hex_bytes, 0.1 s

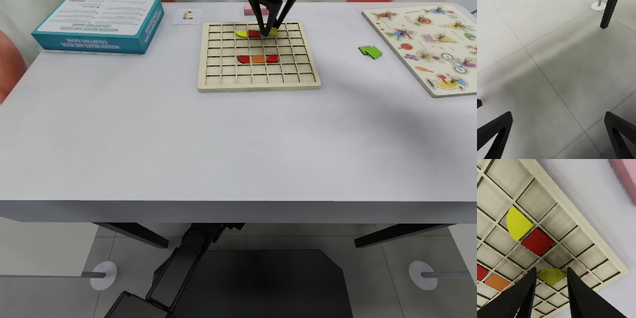R 64 242 449, 1 100 -1, 68 0 73, 33. L -19 651 227, 37 63 68, 83 12 -55, 99. Base. Camera 274, -1 87 49, 100 1 0

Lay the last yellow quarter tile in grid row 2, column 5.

81581A800801809809BA080080080080080080002D800800800
